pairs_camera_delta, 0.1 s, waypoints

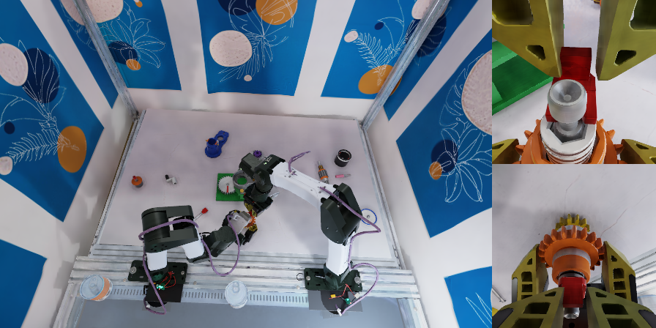R 24 170 945, -25 70 67, 69 61 -38, 12. L 3 218 989, 63 -38 68, 74 58 -35, 64. Camera 991, 3 -55 -84

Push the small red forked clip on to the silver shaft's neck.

R: position x=-5 y=+6 z=-2 rotation rx=-0.7 ry=+0.4 rz=-0.3 grip=-12 | L: position x=+0 y=+0 z=-1 rotation rx=-0.3 ry=-0.3 rz=+0.8 grip=-13
